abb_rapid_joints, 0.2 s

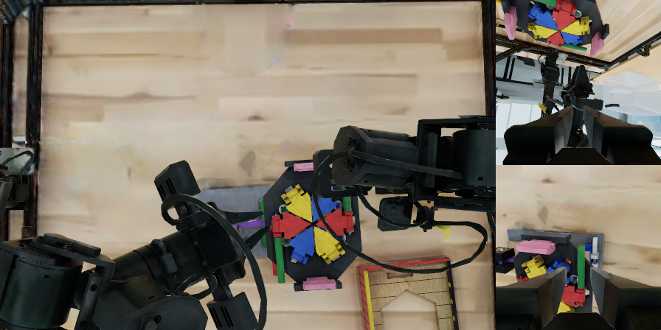R joints -5 88 86 -73 -1 -99, 27 -139 221, -1 26 -97, 6 -96 -26, 25. L joints -16 96 100 -46 -31 -27, -37 4 336, 32 -76 -57, 91 41 -3, 13. Camera 3 -4 870, 5 3 -100, 0 -100 -3
T_ROB_R: MoveAbsJ [-5.3,87.6,85.9,-73.0,-1.4,-98.7], vmax, fine, tool0;
T_ROB_R: g_MoveTo 25.3;
T_ROB_L: MoveAbsJ [-15.7,96.5,100.2,-45.9,-30.7,-26.6], vmax, fine, tool0;
T_ROB_L: g_MoveTo 12.9;

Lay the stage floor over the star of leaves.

T_ROB_R: g_MoveTo 25.9;
T_ROB_L: MoveAbsJ [-15.9,95.3,100.7,-47.3,-31.0,-27.0], vmax, fine, tool0;
T_ROB_L: g_MoveTo 12.4;
